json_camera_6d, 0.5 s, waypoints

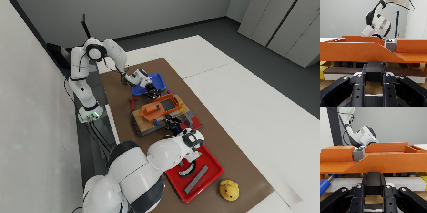R 61 79 978, -43 -70 58, 90 -32 28, 25. L -19 -60 1087, 45 71 -54, -89 35 -28, 25. Camera 951, 0 -61 -79
{"right": {"position": [0.061, 0.079, 0.978], "rotation": [0.011, -0.642, -0.766, 0.904, -0.321, 0.282], "gripper": 0.025}, "left": {"position": [-0.019, -0.060, 1.087], "rotation": [0.011, -0.612, -0.791, -0.893, 0.350, -0.284], "gripper": 0.025}}

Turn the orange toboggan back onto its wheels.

{"right": {"position": [0.067, 0.067, 0.975], "rotation": [0.024, -0.618, -0.786, 0.911, -0.310, 0.272], "gripper": 0.000}, "left": {"position": [-0.021, -0.067, 1.085], "rotation": [0.024, -0.612, -0.791, -0.897, 0.336, -0.287], "gripper": 0.000}}
